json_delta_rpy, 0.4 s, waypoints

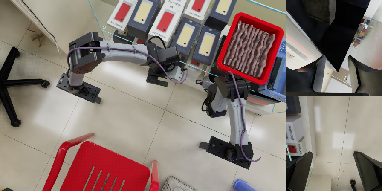R -214 -62 30, -2 33 -94, 100 7 0, 86. L -361 343 -143, -87 29 -39, -43 -5 90, 43. Camera 63 -20 975, -16 -7 -99, -39 92 0

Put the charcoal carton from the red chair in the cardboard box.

{"right": {"position": {"x": 0.0, "y": 0.1, "z": 0.0}, "rotation": {"roll": 0.0, "pitch": 0.1, "yaw": 0.0}, "grip": 1.00}, "left": {"position": {"x": 40.7, "y": -23.9, "z": 44.2}, "rotation": {"roll": -1.5, "pitch": -6.5, "yaw": 0.9}, "grip": 0.48}}
